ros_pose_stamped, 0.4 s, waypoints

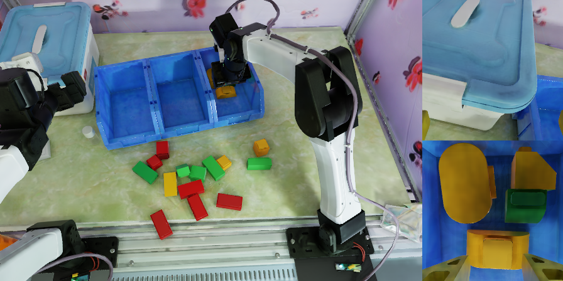R 469 -88 60, 36 9 -93, 21 -98 -1, 34. L 354 340 202, 91 17 -39, 24 -96 14, 93. Camera -106 -15 707, 50 -2 -87, -5 -100 0
right_pose: {position: {x: 0.4692, y: -0.0883, z: 0.0601}, orientation: {x: -0.977, y: -0.102, z: -0.185, w: 0.027}}
right_gripper: {position: 0.0345}
left_pose: {position: {x: 0.3545, y: 0.3400, z: 0.2021}, orientation: {x: -0.821, y: -0.140, z: -0.553, w: 0.007}}
left_gripper: {position: 0.0930}

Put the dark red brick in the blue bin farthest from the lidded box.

right_pose: {position: {x: 0.4498, y: -0.0926, z: 0.1270}, orientation: {x: -0.977, y: -0.117, z: -0.179, w: 0.030}}
right_gripper: {position: 0.0332}
left_pose: {position: {x: 0.3300, y: 0.3317, z: 0.2025}, orientation: {x: -0.874, y: -0.001, z: -0.487, w: -0.001}}
